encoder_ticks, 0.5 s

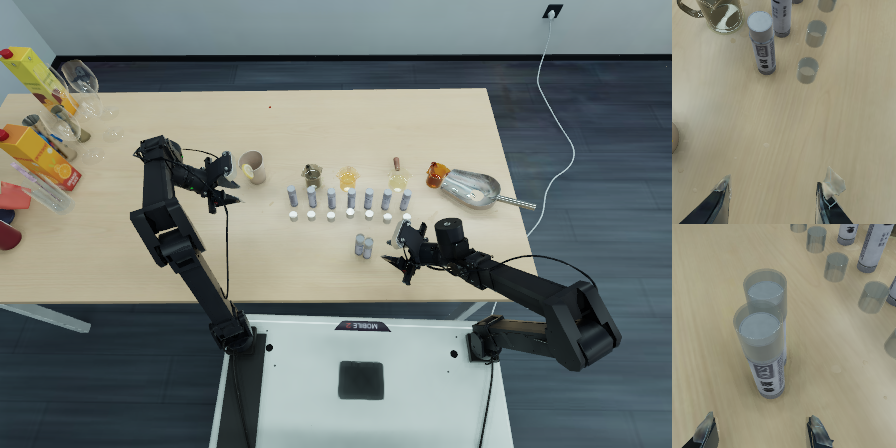R joints 27 71 24 9 -34 -25, 228 -72 77, 28 81 -52, 94 -34 -2, 45. L joints 24 109 96 -84 41 103, 355 341 146, 17 -65 -74, -97 -26 1, 43. Camera -159 45 957, 47 3 -88, 3 -100 -1
2360,2851,2316,2146,1656,1761,45,2318,3289,3138,1096,2519,3222,43

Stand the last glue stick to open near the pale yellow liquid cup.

2364,2905,2291,2237,1657,1764,45,2318,3288,3138,1096,2519,3221,44
